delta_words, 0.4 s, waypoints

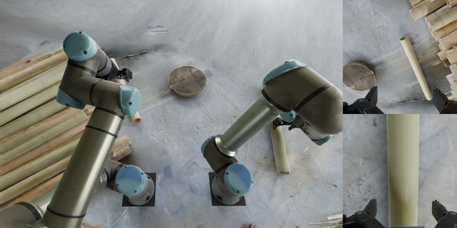R 671 1011 521, 0 100 0, 99 0 -14, 88. L -246 559 534, -1 89 46, -100 0 -1, 87. Camera 1107, -2 84 54, 100 2 0

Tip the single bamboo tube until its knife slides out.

R down 79 near 5 tipaway 0
